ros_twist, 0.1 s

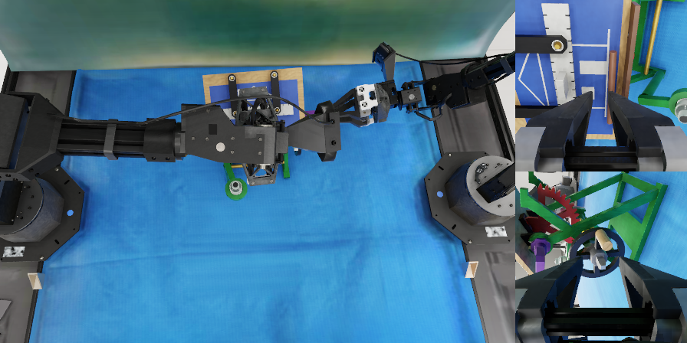R 170 -163 108, -5 96 -29, 24 -27 -93, 35. L 89 0 196, 52 5 -85, -85 -7 -52, 14. Camera -207 3 771, 36 -1 -93, -3 -100 0

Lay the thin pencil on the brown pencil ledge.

right_twist: {linear: {x: 0.000, y: 0.000, z: 0.000}, angular: {x: 0.00, y: 0.00, z: 0.00}}
right_gripper: {position: 0.036}
left_twist: {linear: {x: -0.089, y: 0.017, z: 0.167}, angular: {x: -0.03, y: 0.00, z: 0.04}}
left_gripper: {position: 0.013}
